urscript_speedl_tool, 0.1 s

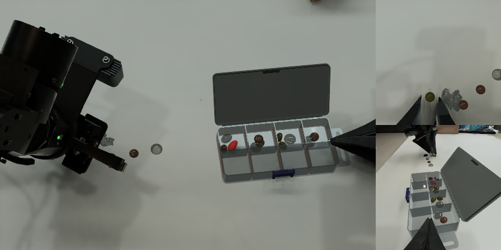R 180 665 351, -97 22 7, 8 0 100, 0. L -120 679 363, 23 89 39, 87 -1 -50, 18. Camera 695, 0 87 49, 100 0 0

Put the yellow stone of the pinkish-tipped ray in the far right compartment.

speedl(in_tool([0.000, 0.000, 0.000, 0.00, 0.00, 0.00]), a=5) # right
rq_move(255) # right
speedl(in_tool([0.003, -0.004, 0.003, 0.00, 0.00, 0.00]), a=5) # left
rq_move(206) # left
